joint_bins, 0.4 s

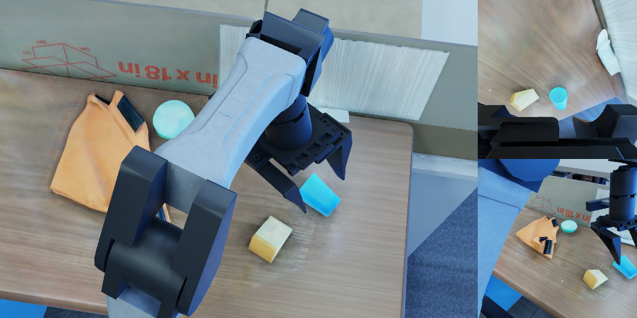R joints -18 125 107 -76 16 -67, 346 -199 71, -14 -24 -96, 77 -63 4, 67. Camera 43 -140 823, 40 7 -91, 17 -99 0

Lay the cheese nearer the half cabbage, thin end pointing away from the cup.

122 106 99 142 113 174 231
